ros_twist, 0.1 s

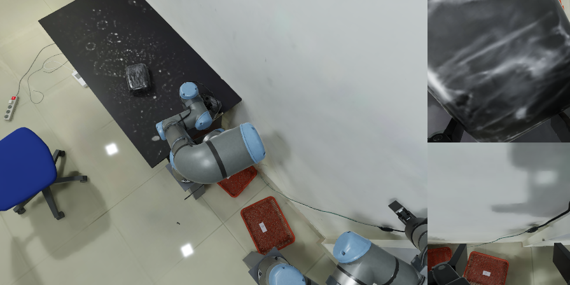R 382 -356 1141, 49 2 -87, 0 -100 -3, 88. L 176 479 729, 0 0 -100, -18 -98 0, 87. Camera -105 -21 1969, 22 26 -94, 77 -64 0

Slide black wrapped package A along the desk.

right_twist: {linear: {x: 0.000, y: 0.000, z: 0.000}, angular: {x: 0.00, y: 0.00, z: 0.00}}
right_gripper: {position: 0.088}
left_twist: {linear: {x: 0.065, y: -0.096, z: 0.003}, angular: {x: 0.01, y: 0.00, z: 0.81}}
left_gripper: {position: 0.087}
